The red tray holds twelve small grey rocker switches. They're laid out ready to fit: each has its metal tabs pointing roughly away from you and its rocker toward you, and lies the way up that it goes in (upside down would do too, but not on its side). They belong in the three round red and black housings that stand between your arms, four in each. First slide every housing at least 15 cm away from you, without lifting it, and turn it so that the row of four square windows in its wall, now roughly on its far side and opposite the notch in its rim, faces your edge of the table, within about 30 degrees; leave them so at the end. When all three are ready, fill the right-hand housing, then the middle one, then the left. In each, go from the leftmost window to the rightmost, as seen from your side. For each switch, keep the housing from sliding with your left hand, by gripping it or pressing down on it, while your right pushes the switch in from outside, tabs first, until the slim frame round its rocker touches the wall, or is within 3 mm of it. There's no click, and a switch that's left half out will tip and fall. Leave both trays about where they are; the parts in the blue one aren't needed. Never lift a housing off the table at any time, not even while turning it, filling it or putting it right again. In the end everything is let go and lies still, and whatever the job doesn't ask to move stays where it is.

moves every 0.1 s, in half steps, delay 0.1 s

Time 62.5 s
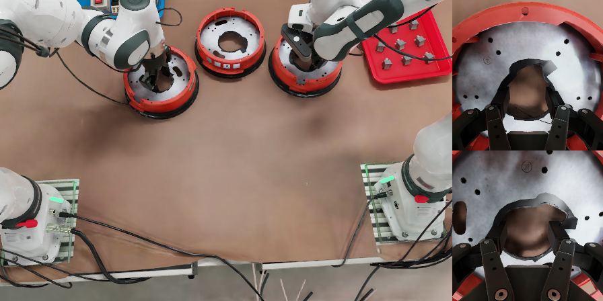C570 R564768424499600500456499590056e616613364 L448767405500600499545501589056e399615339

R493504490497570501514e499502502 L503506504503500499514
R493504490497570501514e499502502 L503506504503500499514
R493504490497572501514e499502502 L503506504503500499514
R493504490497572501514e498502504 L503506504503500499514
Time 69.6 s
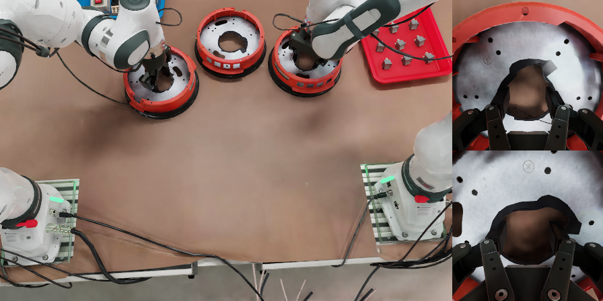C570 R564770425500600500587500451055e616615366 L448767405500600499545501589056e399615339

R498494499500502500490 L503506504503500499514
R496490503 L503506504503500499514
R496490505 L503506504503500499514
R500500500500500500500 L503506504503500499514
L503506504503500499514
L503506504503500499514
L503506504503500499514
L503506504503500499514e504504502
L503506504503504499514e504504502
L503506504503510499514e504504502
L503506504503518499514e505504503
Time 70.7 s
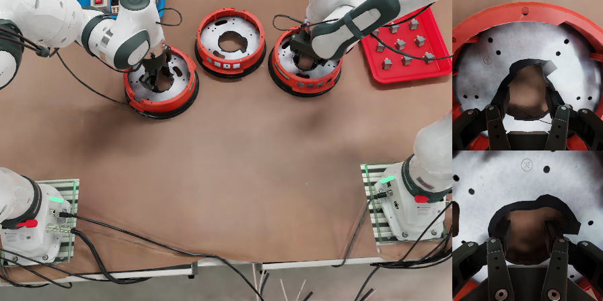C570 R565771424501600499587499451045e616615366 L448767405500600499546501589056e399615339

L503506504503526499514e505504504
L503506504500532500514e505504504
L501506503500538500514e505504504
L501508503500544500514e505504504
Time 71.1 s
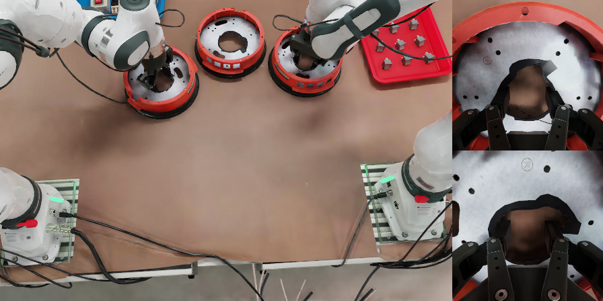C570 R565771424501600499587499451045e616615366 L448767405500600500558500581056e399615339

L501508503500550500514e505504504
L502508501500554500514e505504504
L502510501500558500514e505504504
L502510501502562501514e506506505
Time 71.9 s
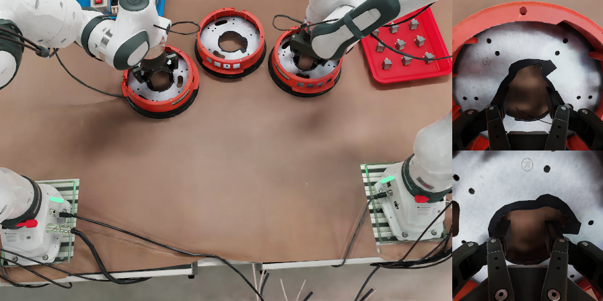C570 R565771424501600499587499451045e616615366 L448767405500600500596500529056e399615339

L500514500501578503514e506506507
L499514502501578503514e506508507
L499514502501578503514e507508508
L499516502501580503514e507508510
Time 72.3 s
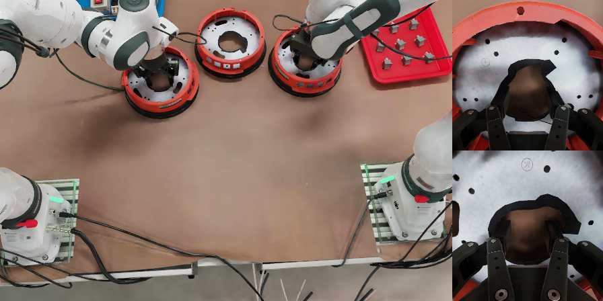C570 R565771424501600499587499451045e616615366 L448767405501600500600499495056e399615339

L499516502501580503514e507508510
L497516501501580503515e507508510
L497516501501578503515e507508510
L497518501501578503514e507508510
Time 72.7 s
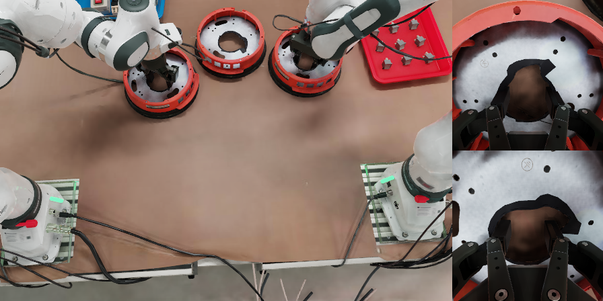C570 R565771424501600499587499451045e616615366 L448768405501600500590499457056e399615339

L499518502501576503515e508510511
L500518500501574503514e508510511
L498518499501570503514e508510511
L498518499500568504515e508510511
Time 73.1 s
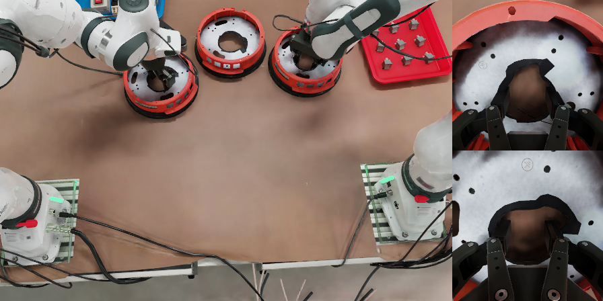C570 R565771424501600499588499452045e616615366 L448768405501600500566499424056e399615340

L499518502500564504514e508510511
L499518502500560504514e508510511
L499518502501556503514e508510511
L497518501501552503514e507510512
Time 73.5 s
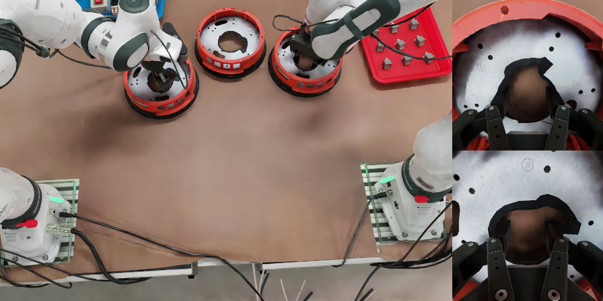C570 R565771424501600499588499452045e616615366 L449768405501600500541499409056e399616340

L497518501500546504514e507510512
L497518501500540504514e507510512
L497518501500534504514e508510511
L498518504501526503514e508510511
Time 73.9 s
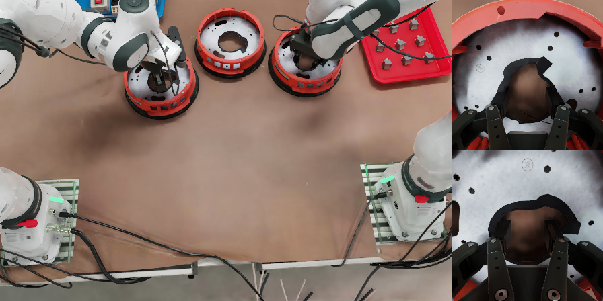C570 R565771424501600499588499452045e616615366 L449768405501600500526500403056e399616340

L498518504501520503514e508510511
L498518504501514503514e508510511
L498518504501508503514
L498518504501506503514
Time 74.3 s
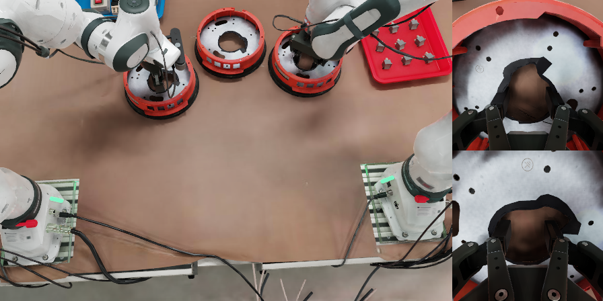C570 R565771424501600499588499452045e616615366 L449768405501600500520500402056e399616340

L498516504501506503514
L498516504501506503514
L498516504501506503514
L498516504501506503514
L498516504501504503514
L498516504499502502514
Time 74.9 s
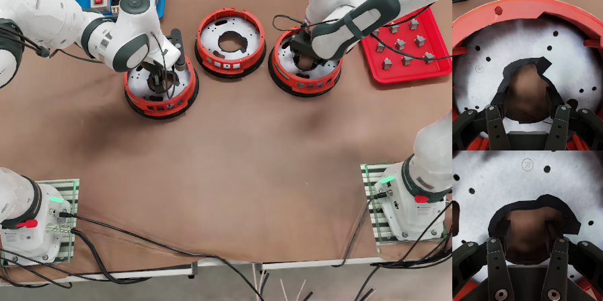C570 R565771424501600499588499452045e616615366 L449768405501600500518500402056e399616340

L498516504499500502514
L498516504499500502514
L499504502499500502489
L500494500499500502489
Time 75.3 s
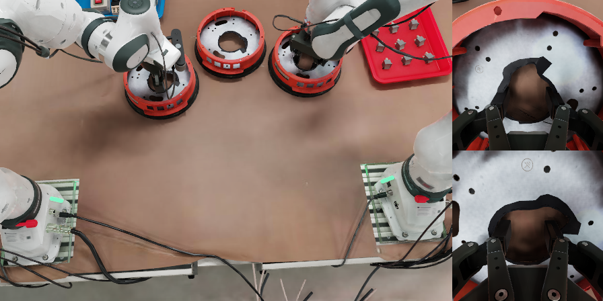C570 R565771424501600499587499451045e616615366 L449768405501600500518500402056e399616340

L500494500499500502489
L500494500499500502492
L502490501
L505486504
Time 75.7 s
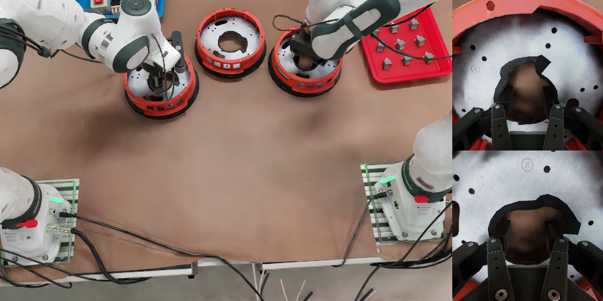C570 R565771424501600499587499451045e616615366 L448770404500600500516500401045e399616340

L500500500500500500500
hold
hold
hold
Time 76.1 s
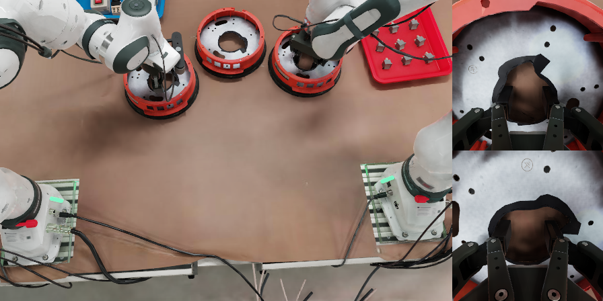C570 R565771424501600499587499451045e616615366 L448771404499600499515500401045e399616341

R500484500 L503494504
R500468500 L503494504
R500454500 L503494504
R500440500 L503494504
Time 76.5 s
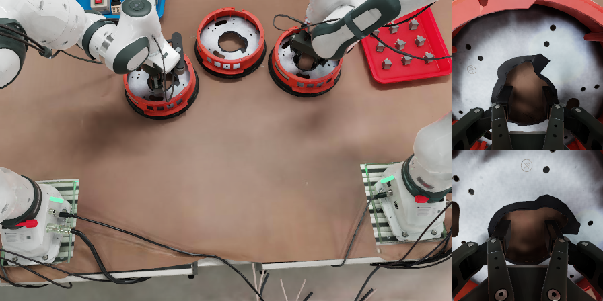C570 R565770424500600499587499451045e616614365 L448771404499600500515500401045e400616341

R499420497500500500490 L502494501
R498408495500500500490 L502496501
R497380492499498502470 L502496501
R498358490499498502479 L500496500
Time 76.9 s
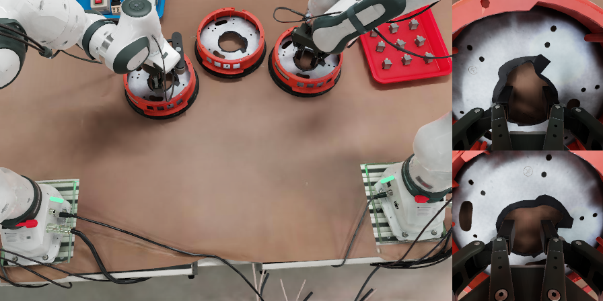C570 R565762426501600500587499450034e618611359 L448770404500600500515500401045e400616341

R488358492499496502469 L500496500
R477368493499496502484
R445402500499496502486
R414434508
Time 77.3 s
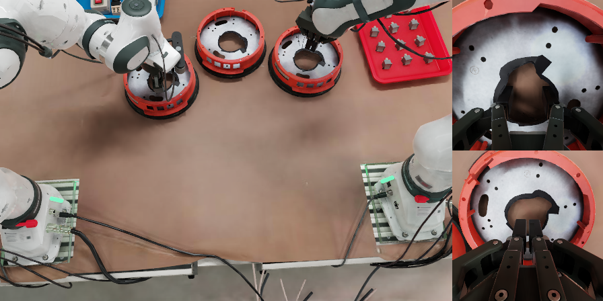C570 R565744426503600502587499451003e618606348 L448770404500600500515500401045e400616341

R398460514495498506500
R386478517493500506500
R381490524493500506500
R381498528494498504500
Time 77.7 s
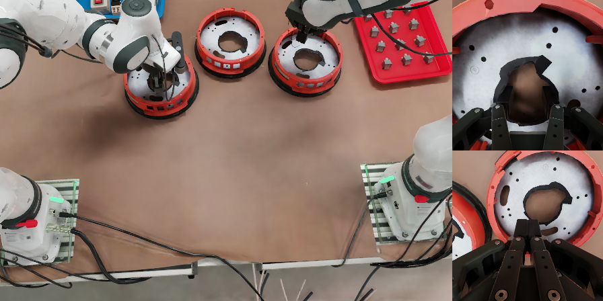C570 R551739428501600503587501451000e616607350 L448770404500600500516500401045e400616341

R379502532494498504500
R379502532493498501500
R382502531493498501500
R381500532493498501500
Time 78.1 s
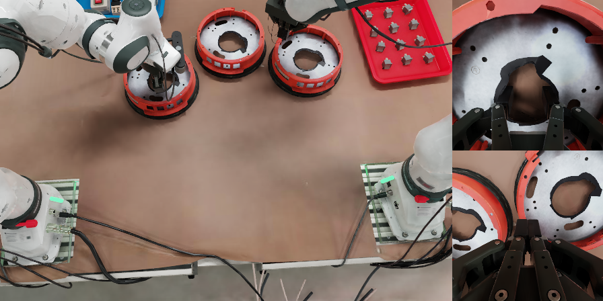C570 R537740432500600502587501451000e613612359 L448770405500600500516500401045e399616341

R380500534 L497500496
R385498532 L497500496
R385500534 L497500496
R385500534 L497500496
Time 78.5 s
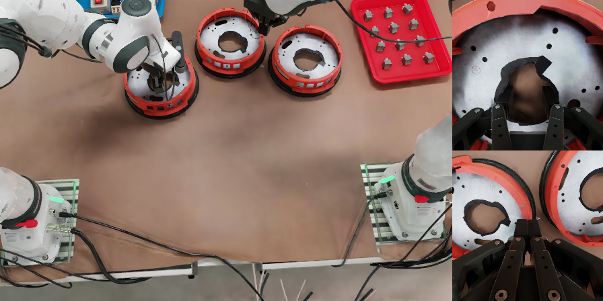C570 R525740435499600501587501451000e608617366 L448770405500600500516500401045e399616341

R387500533 L497500496
R393502529
R407504525
R420506520
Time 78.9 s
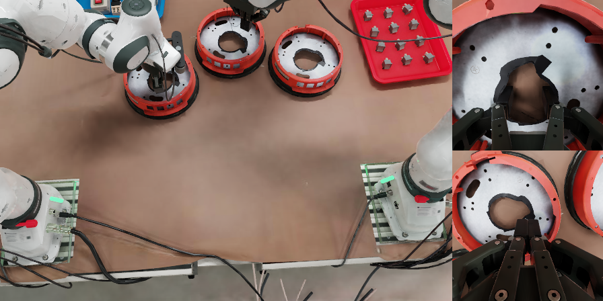C570 R512741439499600501587501451000e602624372 L448770404500600500516500401045e399616341

R437504517
R453510511
R466514506
R474516503
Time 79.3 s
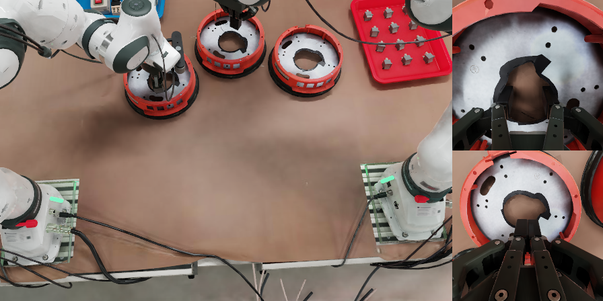C570 R507743441499600500587501451000e598629375 L448770404500600500516500401045e399616340

R478516501
R476516500
R474514499
R472514498
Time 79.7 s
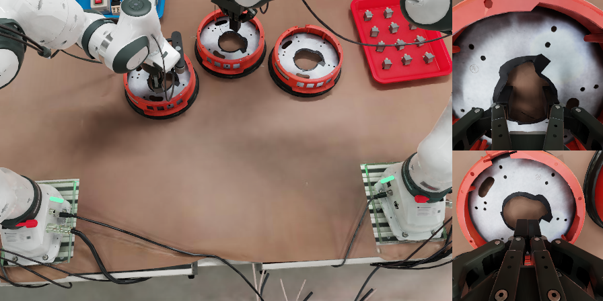C570 R507746441500600500587500451000e597631376 L448770404500600500516500401045e399616340

R473510501
R473504501
R472500502
R474498503
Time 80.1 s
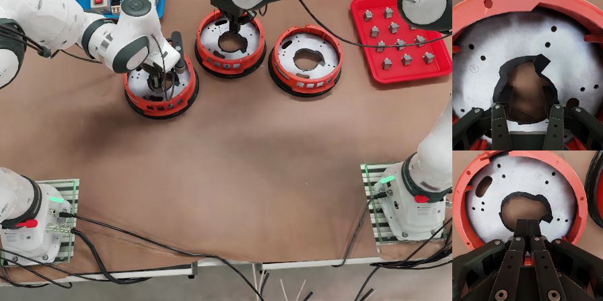C570 R507747441500600499587499451000e597632377 L448770404500600500516500401045e399616340

R475498502
R475498502
R476498500
R483500499
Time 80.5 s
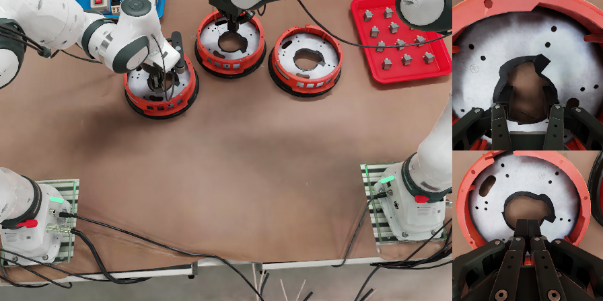C570 R504747442500600500587500451000e596632377 L448770404500600500516500401045e399616340

R494500499
hold
R508498497
R506496496
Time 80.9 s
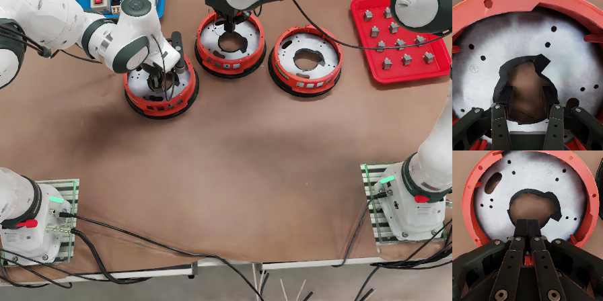C570 R503747442500600500587500452000e594633377 L448770404500600500516500401045e399616340

R504496495
R503496495
R503496495
R503498495
R502496496
R502496496
R502496496
R500496496
R500496496
R502498496
R502498496
R502498496
R502498496
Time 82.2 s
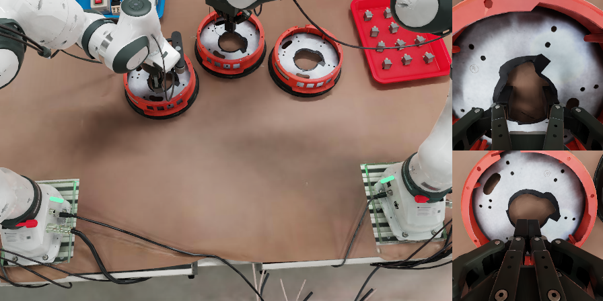C570 R503747442500600500587500451000e595633377 L448770404500600500516500401045e399616340

R502498496
R504516497
R504536497
R503554499
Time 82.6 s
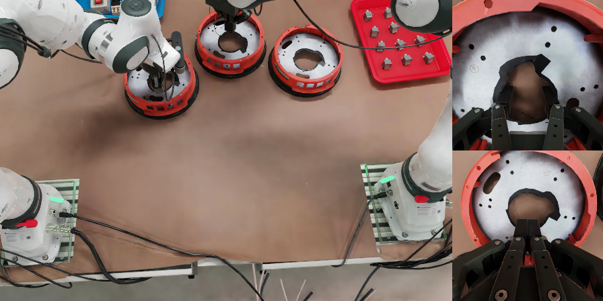C570 R504748441500600499587499452000e595634377 L448770404500600500516500401045e399616340

R499566502
R494572508
R490572513
R487564514505500503500
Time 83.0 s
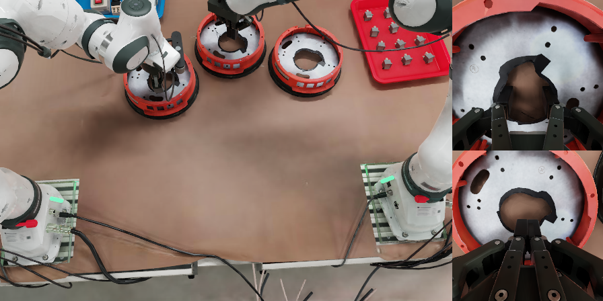C570 R505754440501600497587498451000e594635379 L448770404500600500516500401045e399616340

R486554516506500501500
R488546516508500502500
R488542516509500500500
R488542516509500500500
